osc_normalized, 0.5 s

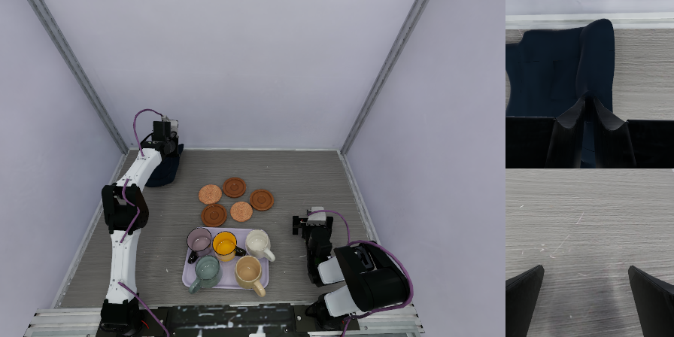R 323 -302 57, 96 -13 -23, -10 -98 14, 89. L 645 285 107, 76 8 -65, 1 -99 -11, 9. Camera -69 -41 864, 63 -4 -78, -3 -100 3

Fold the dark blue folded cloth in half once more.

[0.000, 0.000, 0.000, 0.000, 0.000, 0.000, -0.99, 0.004, 0.001, 0.010, 0.005, 0.007, -0.006, 1.00]
